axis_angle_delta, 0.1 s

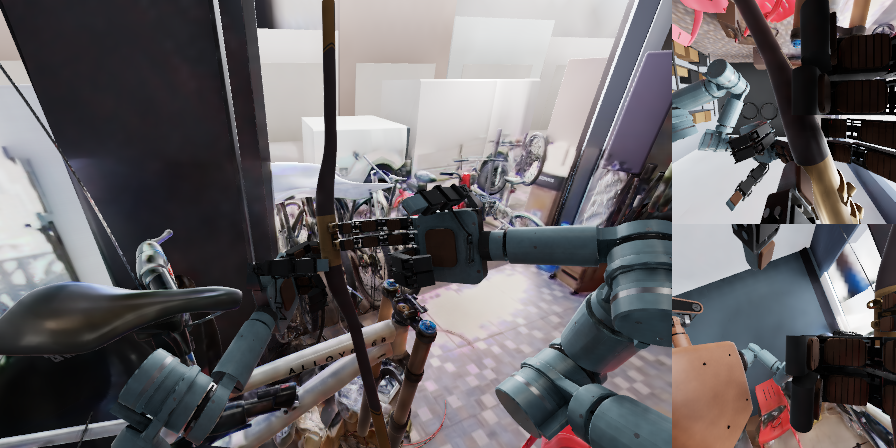R 375 -172 1510, -39 87 30, -54 -48 69, 143, tips -78 -43 124, -125 -203 92, -99 -214 89, -14 -81 61, 5 -92 53. L 474 -120 1406, -42 -87 24, 82 -48 -29, 32, tips -72 81 102, -78 128 113, -50 129 109, -12 82 60, 8 92 53. Base. Head -15 25. Camera 43 -13 1697, 87 -23 -44, -26 -96 -1

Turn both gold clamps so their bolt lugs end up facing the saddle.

right position: -0.1 0.1 0.0; gripper: 14.5; thumb: 0.1 -0.1 0.0; index: 0.0 0.0 0.0; middle: 0.0 0.0 0.0; ring: 0.0 0.0 0.1; little: 0.0 0.0 0.0
left rotation: 0.87 -0.42 0.26 0.2; gripper: 0.0; thumb: 0.0 0.0 0.0; middle: 0.0 0.0 0.0
base: 0.0 0.0 0.0
head: 0.0 0.1
